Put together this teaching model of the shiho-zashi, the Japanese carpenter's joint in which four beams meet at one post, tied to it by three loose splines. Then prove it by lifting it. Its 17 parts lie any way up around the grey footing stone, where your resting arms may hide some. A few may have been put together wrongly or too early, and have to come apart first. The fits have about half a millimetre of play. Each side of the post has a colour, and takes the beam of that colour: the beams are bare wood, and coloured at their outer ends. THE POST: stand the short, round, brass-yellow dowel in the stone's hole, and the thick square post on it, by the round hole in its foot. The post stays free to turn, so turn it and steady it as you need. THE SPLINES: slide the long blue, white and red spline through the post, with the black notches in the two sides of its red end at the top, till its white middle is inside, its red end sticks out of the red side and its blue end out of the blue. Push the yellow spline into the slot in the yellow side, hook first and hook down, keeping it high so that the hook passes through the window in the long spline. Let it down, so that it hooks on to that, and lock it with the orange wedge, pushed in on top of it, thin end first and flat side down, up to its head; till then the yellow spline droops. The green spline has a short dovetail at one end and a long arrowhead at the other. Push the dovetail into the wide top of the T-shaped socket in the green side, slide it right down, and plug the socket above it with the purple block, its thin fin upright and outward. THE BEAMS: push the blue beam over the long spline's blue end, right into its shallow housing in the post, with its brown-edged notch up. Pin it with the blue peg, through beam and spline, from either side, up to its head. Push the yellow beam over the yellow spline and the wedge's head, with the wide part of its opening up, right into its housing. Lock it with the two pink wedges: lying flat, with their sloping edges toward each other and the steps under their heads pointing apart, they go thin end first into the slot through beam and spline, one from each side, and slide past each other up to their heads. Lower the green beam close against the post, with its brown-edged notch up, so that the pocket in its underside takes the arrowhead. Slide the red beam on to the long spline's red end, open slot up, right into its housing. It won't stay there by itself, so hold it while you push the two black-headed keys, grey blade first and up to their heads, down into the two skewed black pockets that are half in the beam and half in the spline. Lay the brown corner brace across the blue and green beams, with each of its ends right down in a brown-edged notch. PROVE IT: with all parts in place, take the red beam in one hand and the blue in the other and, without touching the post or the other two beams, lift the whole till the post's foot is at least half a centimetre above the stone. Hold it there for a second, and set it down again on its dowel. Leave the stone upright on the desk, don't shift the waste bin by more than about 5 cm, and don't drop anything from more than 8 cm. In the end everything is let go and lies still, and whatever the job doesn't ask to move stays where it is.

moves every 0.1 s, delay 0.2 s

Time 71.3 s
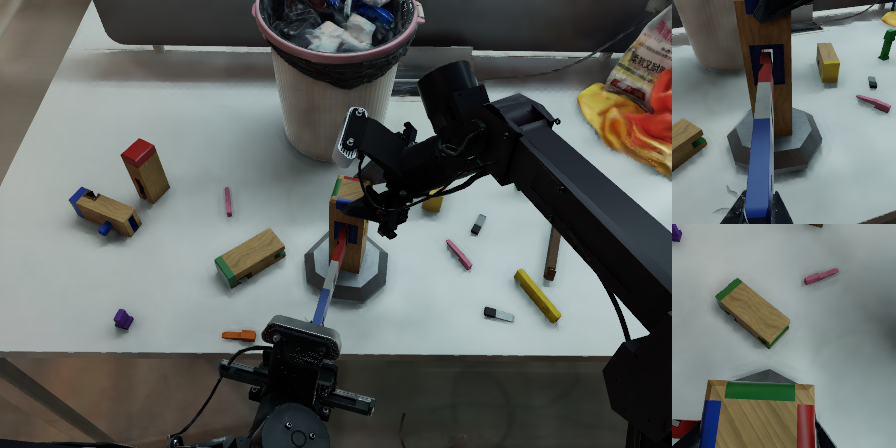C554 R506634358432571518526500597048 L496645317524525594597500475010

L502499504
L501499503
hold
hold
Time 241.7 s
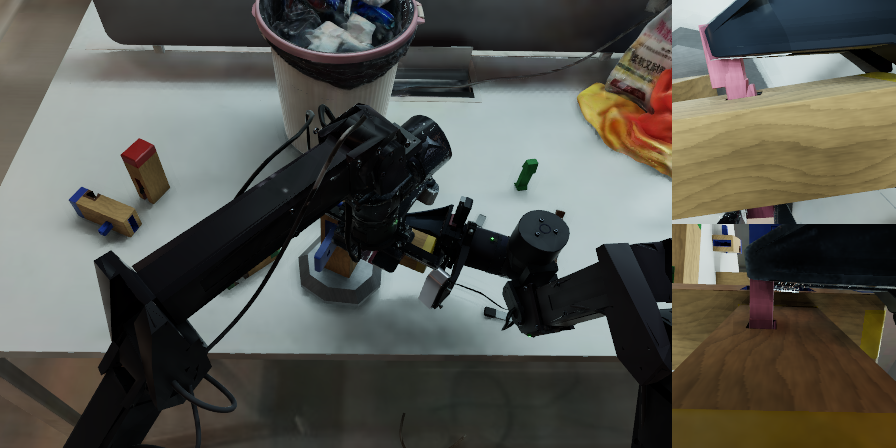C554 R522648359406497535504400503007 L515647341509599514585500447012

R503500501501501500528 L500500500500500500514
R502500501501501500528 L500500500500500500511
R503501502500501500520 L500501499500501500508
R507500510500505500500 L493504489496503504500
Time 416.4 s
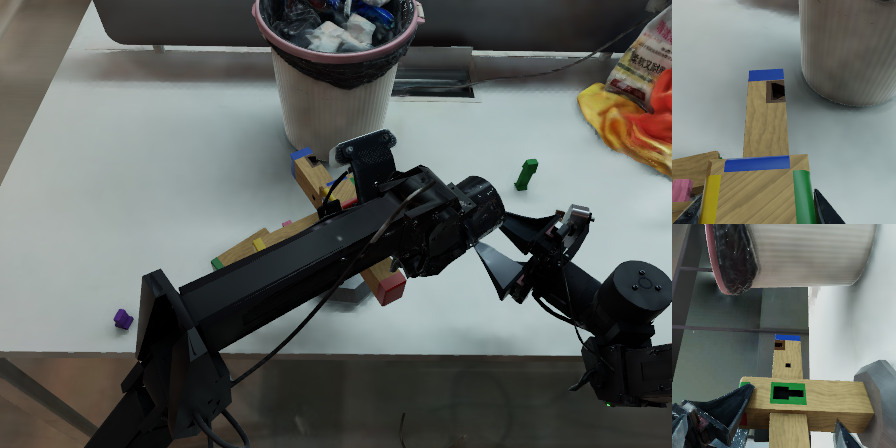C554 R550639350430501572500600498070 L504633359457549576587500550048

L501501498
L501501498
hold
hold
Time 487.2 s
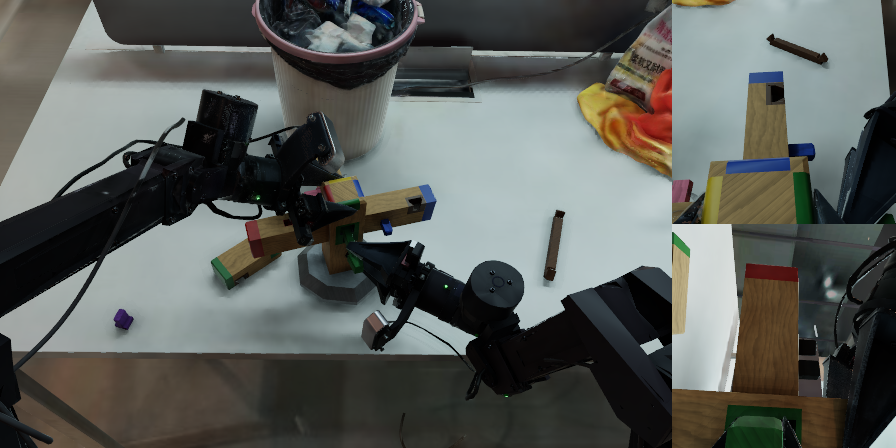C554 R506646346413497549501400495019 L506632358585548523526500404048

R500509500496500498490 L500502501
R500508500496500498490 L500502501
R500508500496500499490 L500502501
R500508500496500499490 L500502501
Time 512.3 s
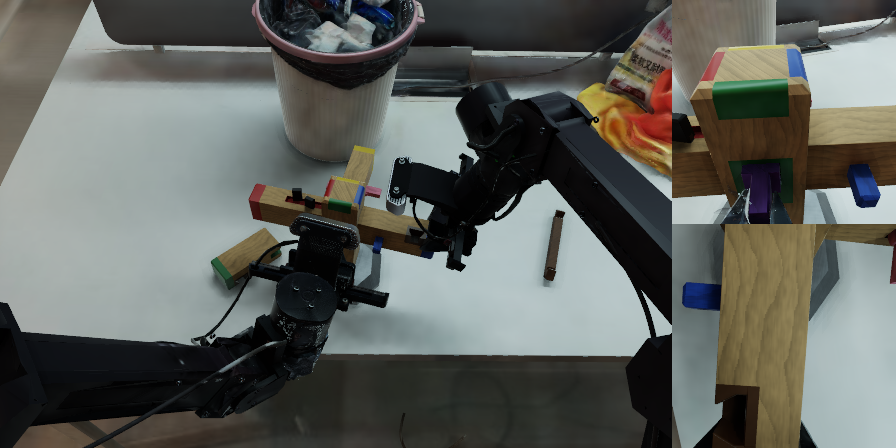C554 R533646349465593509525500597032 L502643347525524594597500474009

L501500502501500500492
L501500503
L501499504
L501499505
L501500504
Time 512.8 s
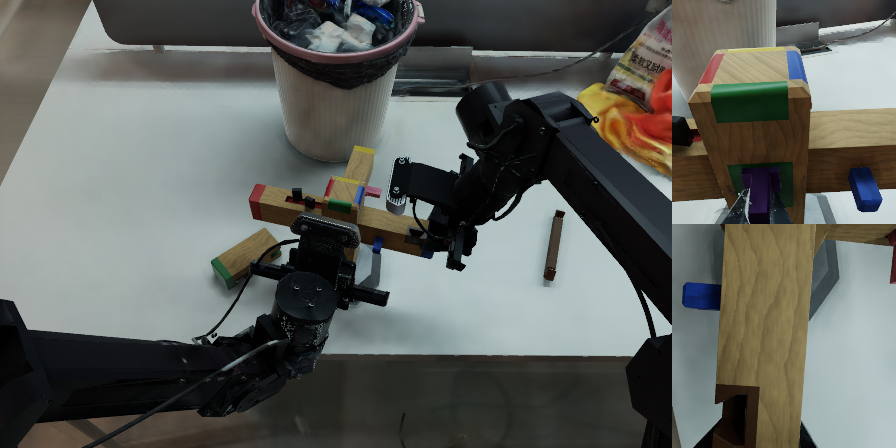C554 R533646349465593509525500597032 L502643348525524594597500474009

hold
hold
hold
L500500500
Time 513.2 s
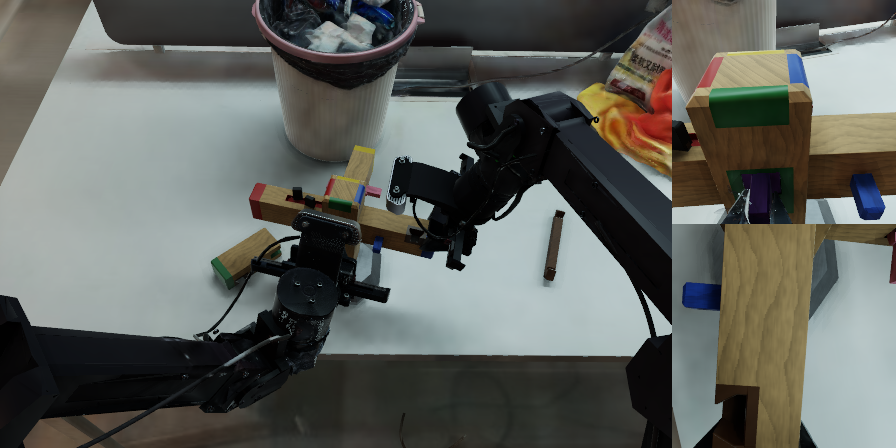C554 R533646349465593509526500597032 L502642349525523594597500474009

hold
L500500499500500500528
L500500500500500500528
L500500500500500500521
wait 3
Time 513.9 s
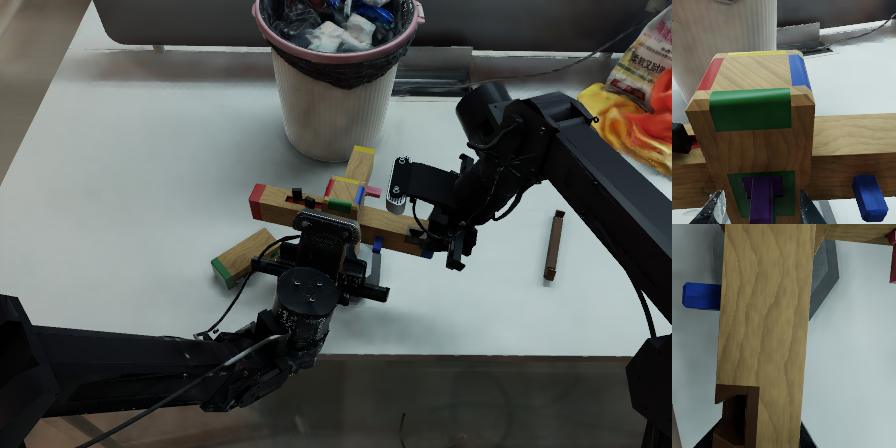C554 R533646349465593509526500597032 L502643349525524594597500474035

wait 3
L495492490499501500500
L490485480498502501500
L478491486495507504500
L468504497490512507500
L474510502491509507500
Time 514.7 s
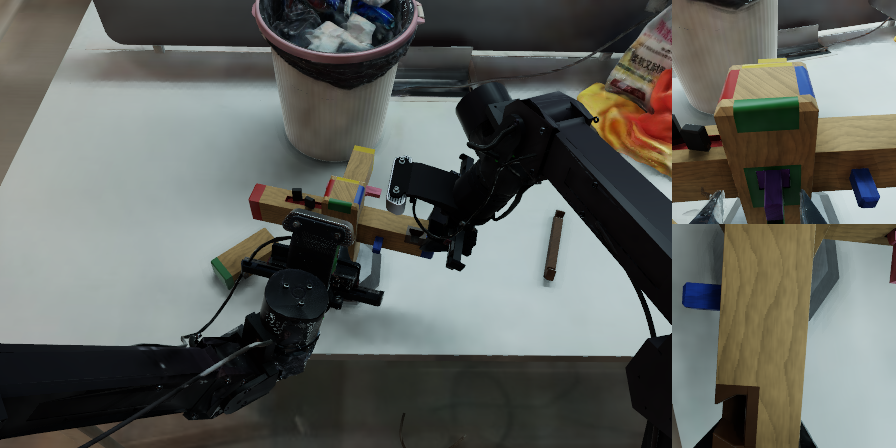C554 R533646349465593509526500597032 L499638346528525593596500472035

L478512500491511507529
L475514500489515508529
L476511501492511506518
L478514499491512506500
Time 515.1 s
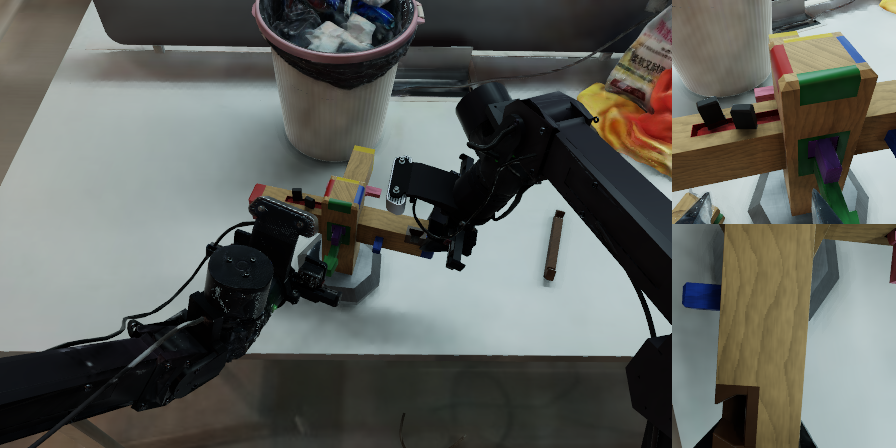C554 R533646349465593509526500597032 L489640347537537586591503460054

L476518499490514507500
L476515501491511506500
L479515500492512506500
L478518501491513506500
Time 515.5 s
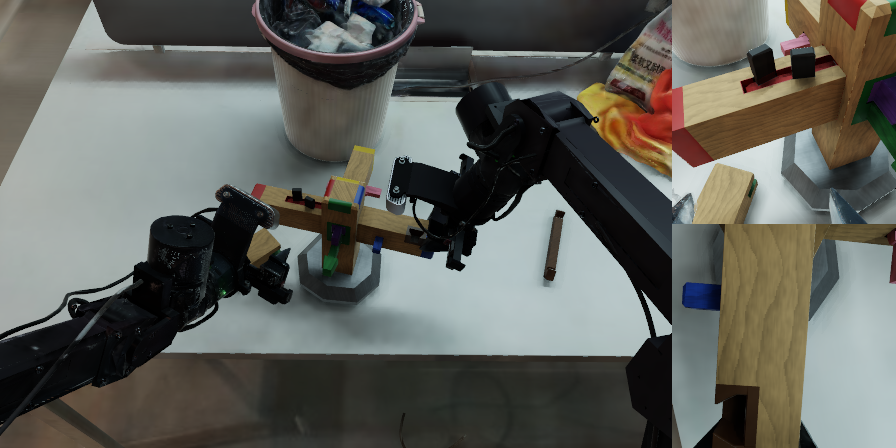C554 R533646349465593509526500597032 L477645349543549575585505448064

L477519501491511506500
L480521500491512505500
L483519500492511504500
L484518500493510504500
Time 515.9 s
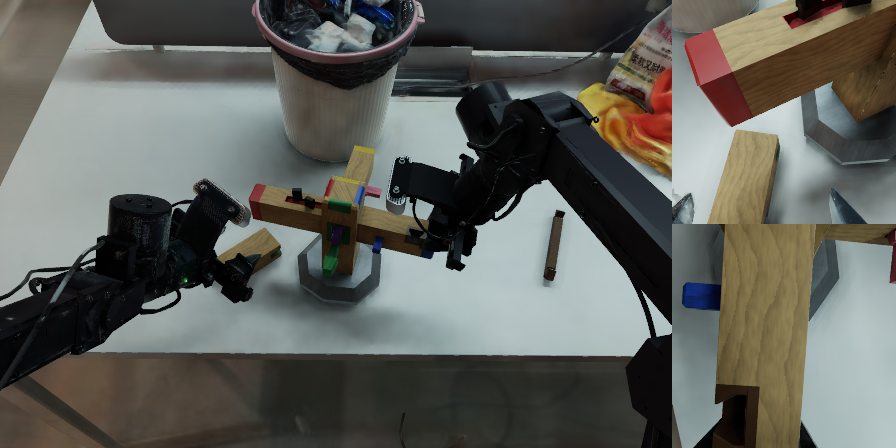C554 R533646349465593509526500597032 L468651350548559564578504437064

L488514498494509503500
L493509498496506501500
L495508498497505501500
L496507498497505501500
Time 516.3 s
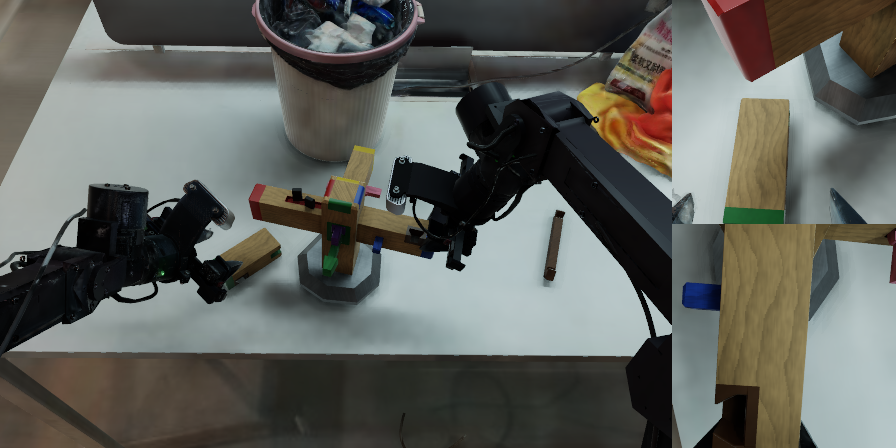C554 R533646349465593509526500597032 L462656351551566555571503430064

L495507499497504501500
L496506498497504500500
L496506498497504500500
L496506498497504500500
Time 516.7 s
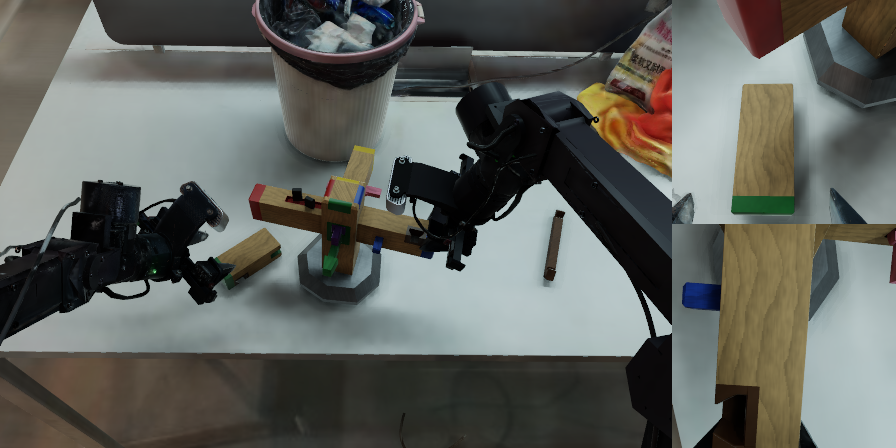C554 R533646349465593509526500597032 L460659352552569551568503427064

L496506498497504500500
L498504498497503500500
L501502498
L502501497
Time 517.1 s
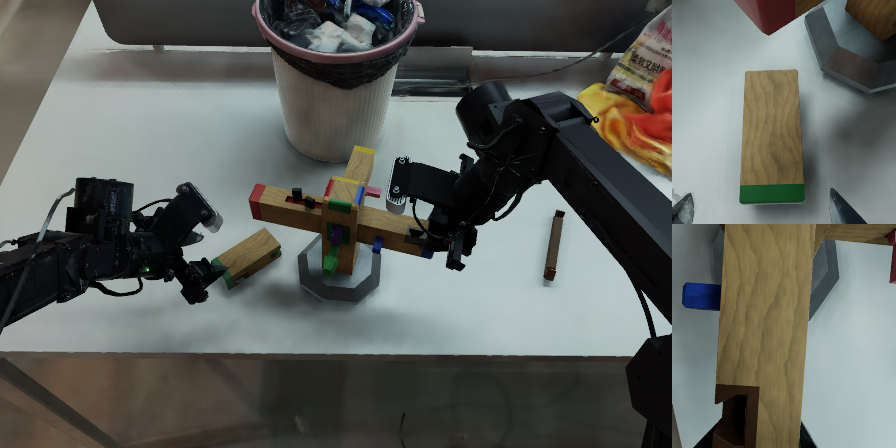C554 R533646349465593509526500597032 L457660352553570548566502425064

L502501497
L502501497
L502501497
L502501498
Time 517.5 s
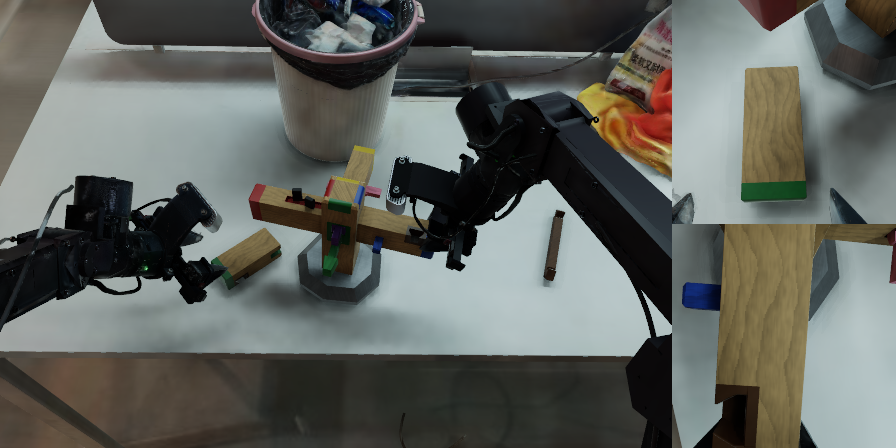C554 R533646349465593509526500597032 L457660352553571547565502424064

hold
hold
hold
L505510504
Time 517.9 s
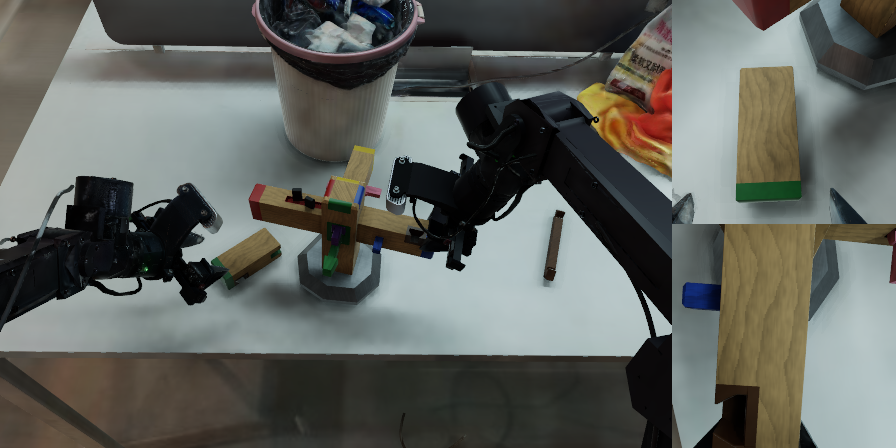C554 R533646349465593509526500597032 L458661352554571546564500424064

L508518508
L506515508
L505512508
L505512509
L505514508501500501500
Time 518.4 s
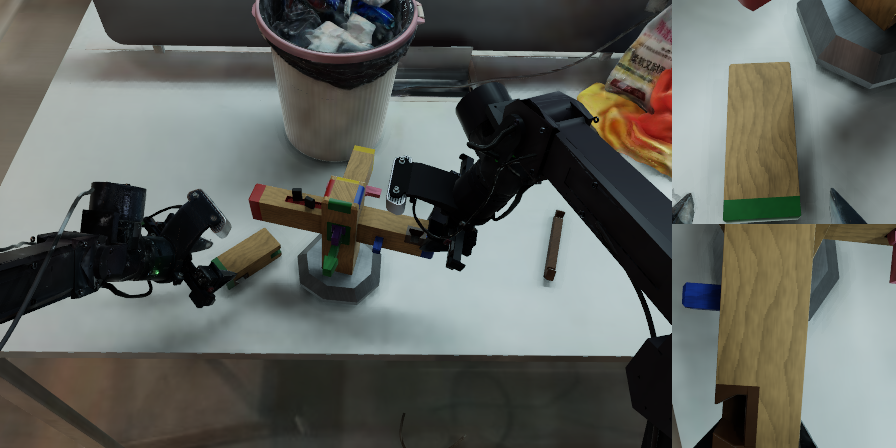C554 R533646349465593509526500597032 L460666353555571544564499423064

L503511507
L502507506
L502504506
L502505506
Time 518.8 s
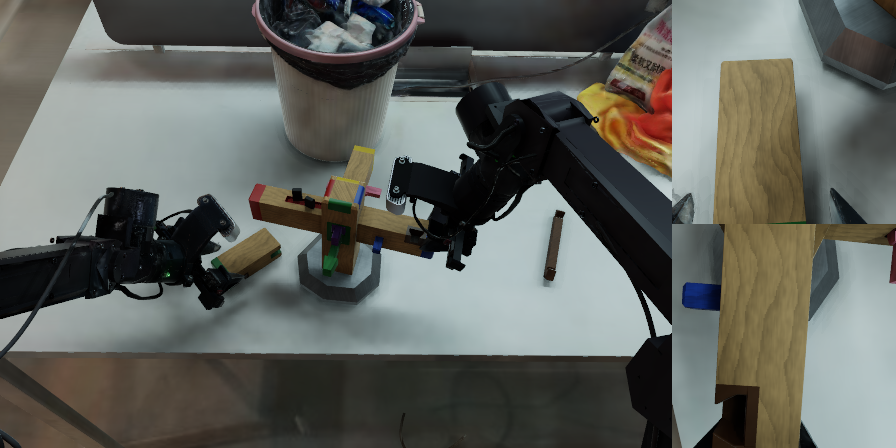C554 R533646349465593509526500597032 L462671355555571544563499423064

L502506506
L502505506
L501503505
L500501505
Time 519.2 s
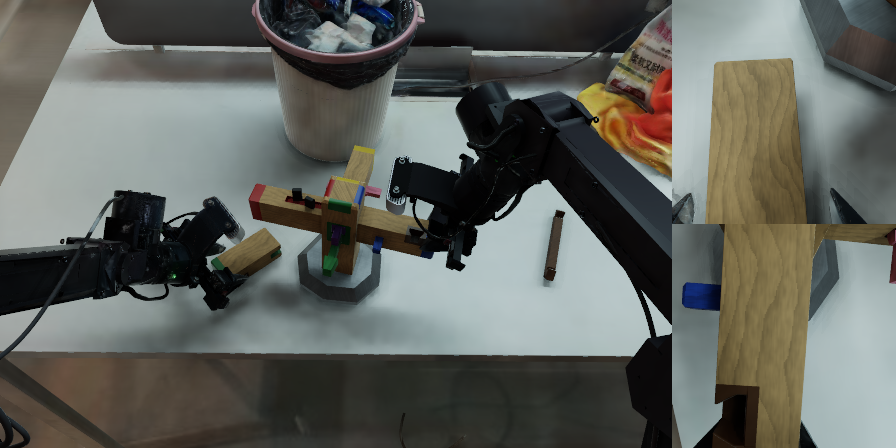C554 R533646349465593509526500597032 L463673356555571544563499422064

L499500504
L499499503
L499499503
L499499503501499500466
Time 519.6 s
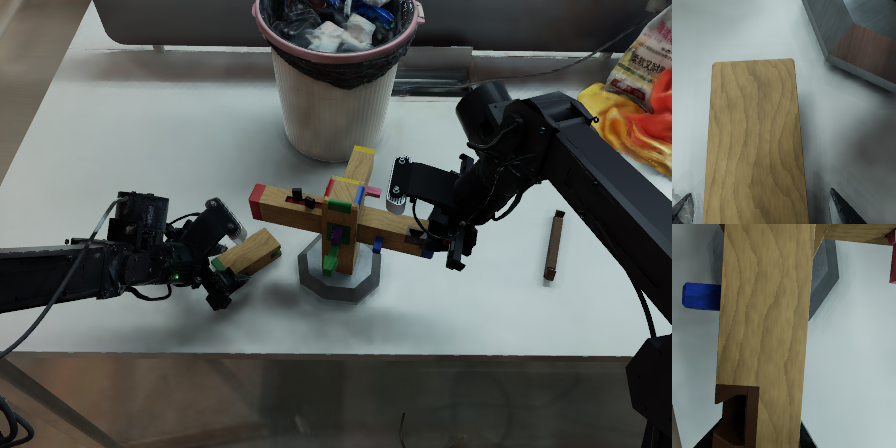C554 R533646349465593509526500597032 L463674356555571544563499422064

L499499503501499500466
L499500502501499500479
L499500502501499501487
L499500501501500500487
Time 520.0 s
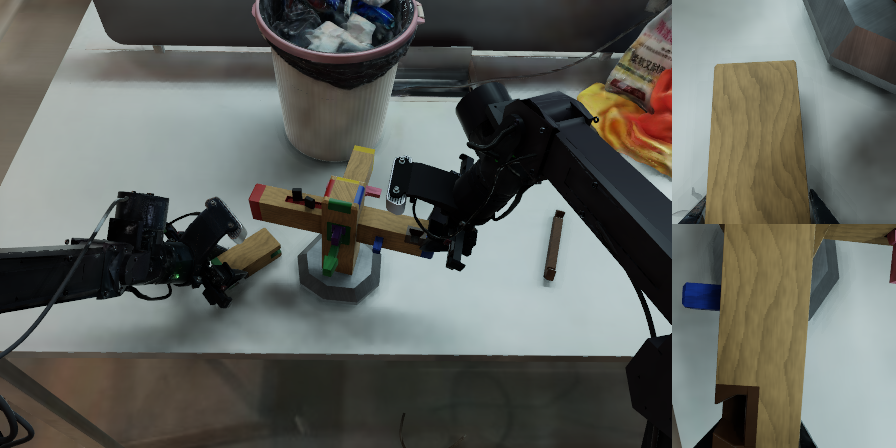C554 R533646349465593509526500597032 L463674357555571544563499423044

L500500500500500500487
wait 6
L501485497499499498490
L502471495498498497490
L506465486496495490490
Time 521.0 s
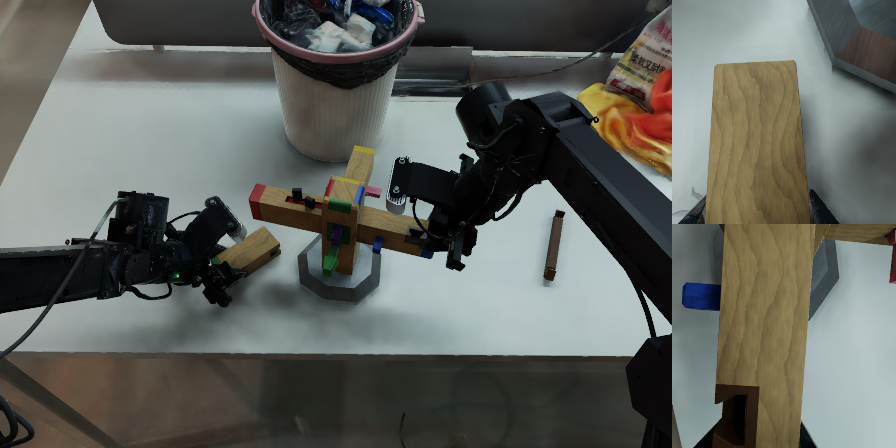C554 R533646349465593509526500597032 L463674357554571545564500423044

L509468478494493485490
L511477468490492481490
L512479467490492481490
L512479467491492480490
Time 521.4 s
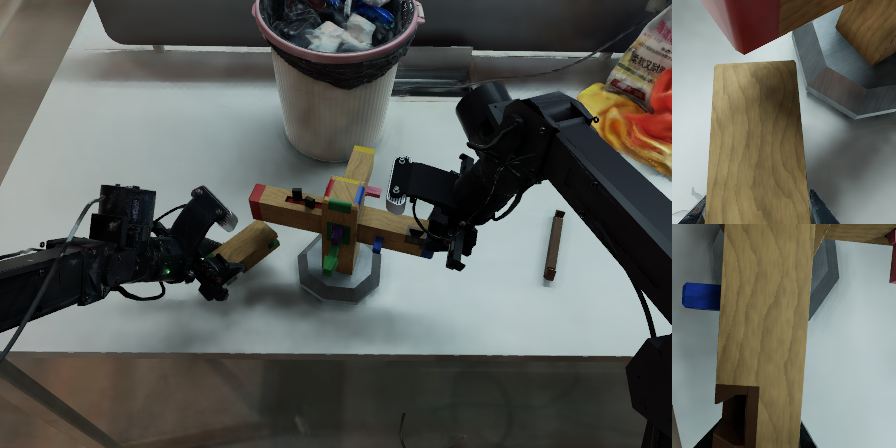C554 R533646349465593509526500597032 L464663351558567546569488429044

L513479469492493480490
L513480471492493480490
L514482472491494479490
L515482474491494479490
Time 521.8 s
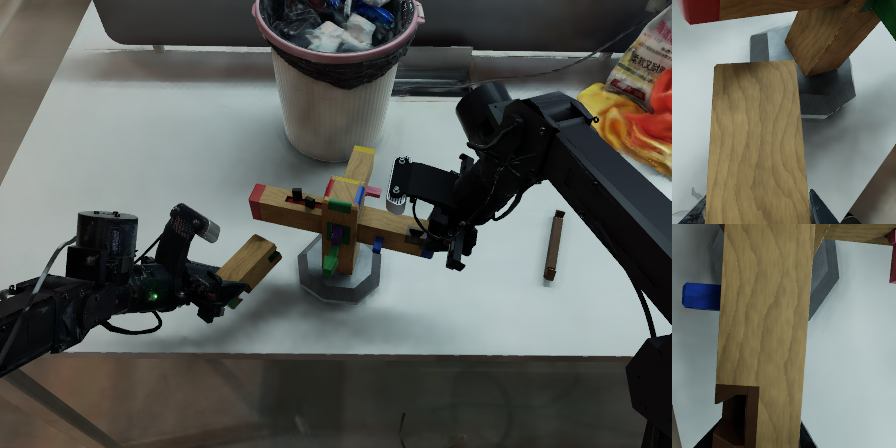C554 R533646349465593509526500597032 L467657339567559545571464440044

L516482476492495479490
L518481480492496479490
L518481483492496479490
L519480487492497479490
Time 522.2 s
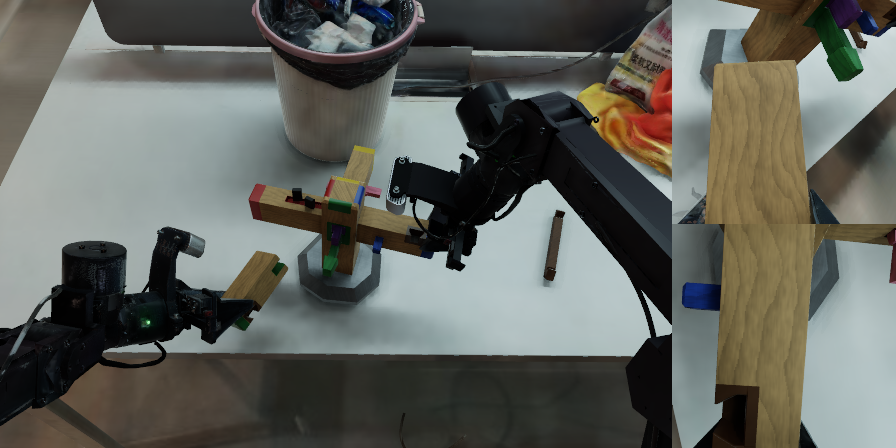C554 R533646349465593509526500597032 L472652329576548544565441452044

L519479491492497479490
L519478496492496479490
L519477499492496479490
L518477504491495479490
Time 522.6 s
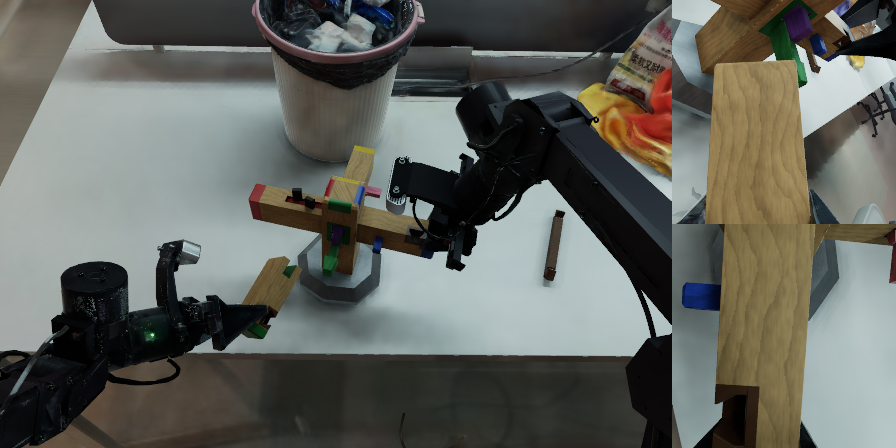C554 R533646349465593509526500597032 L478647324583534544551422464044

L516478507490494480490
L516478510490494481490
L517478512490494481490
L518478513490495480490
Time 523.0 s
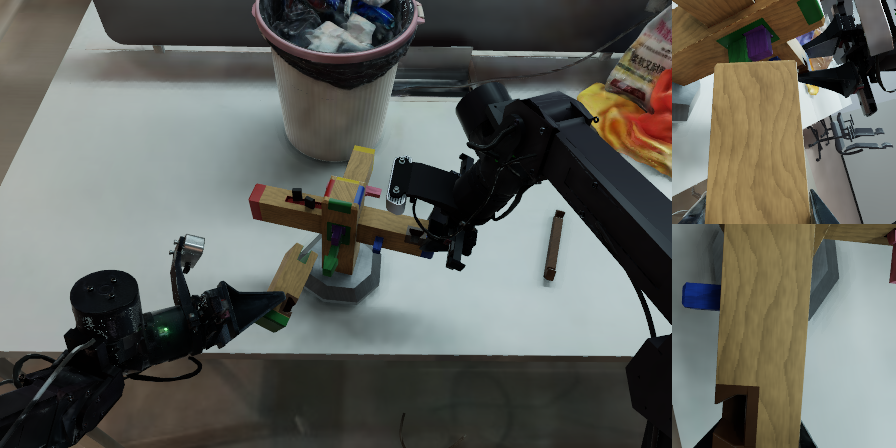C554 R533646349465593509526500597032 L485641324587521545533408479044

L519476515491495480490
L516478513493496482490
L513481511495497485490
L510484508497497488490
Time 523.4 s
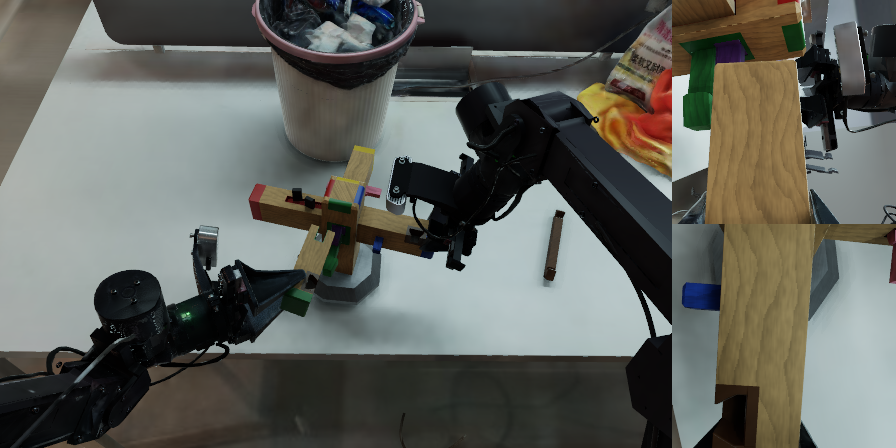C554 R533646349465593509526500597032 L492636328587510548514401495044

L506489508499498492490
L503493509501499496490
L502496509501499498490
L502497508
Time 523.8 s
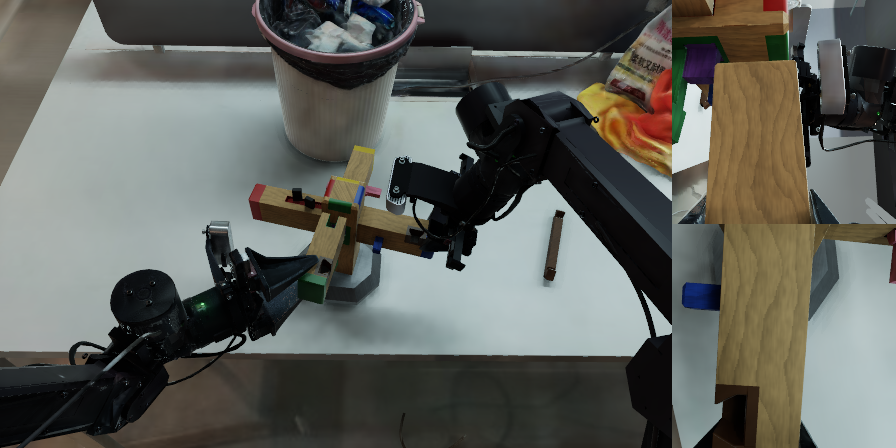C554 R533646349465593509526500597032 L496633330587503549502400502044

L501497509502499498490
L501496508502499498490
L500494505503499498490
L500494502503499498490
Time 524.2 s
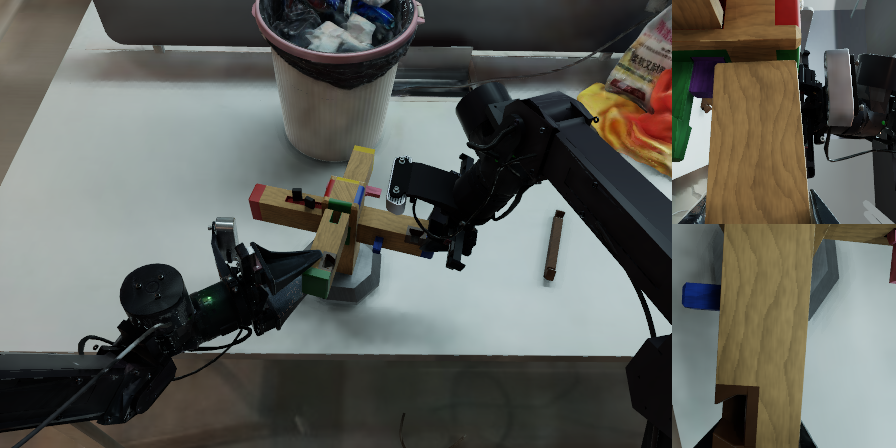C554 R533646349465593509526500597032 L497635333587503549502400503044

L500494502503499498490
L499495501
L499495501
L499496501
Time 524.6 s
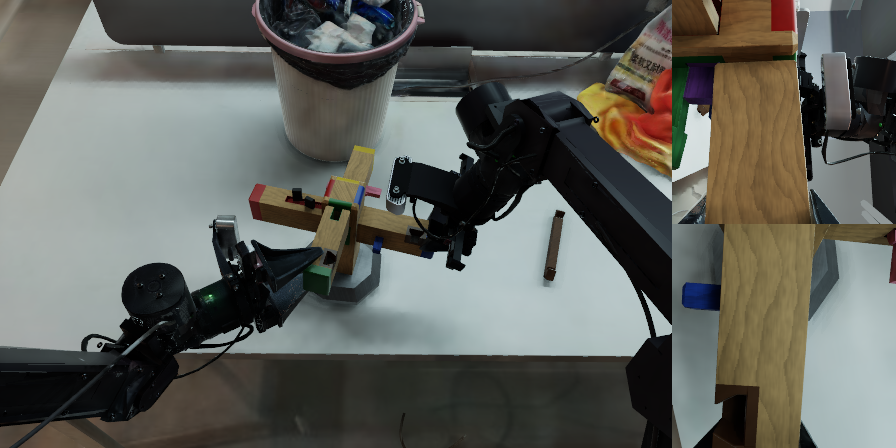C554 R533646349465593509526500597032 L497634333587501550500400502044

L500498501
hold
hold
hold
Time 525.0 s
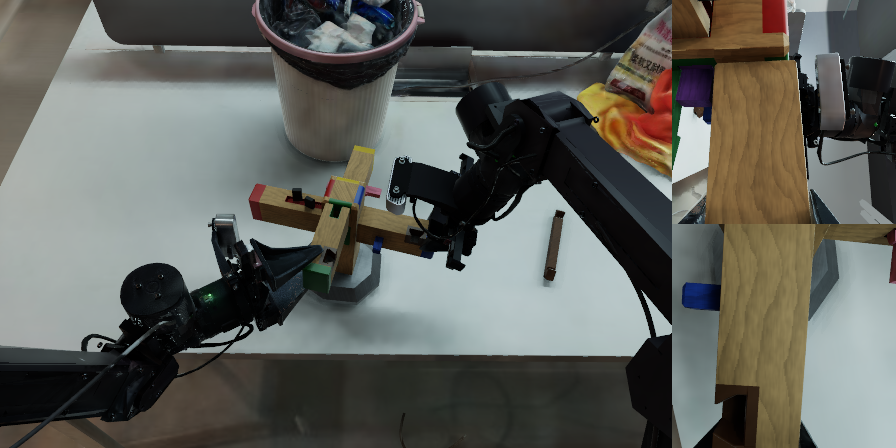C554 R533646349465593509526500597032 L497633334587500550500400501044

hold
L500501500
L501502500501501500490
L501502500
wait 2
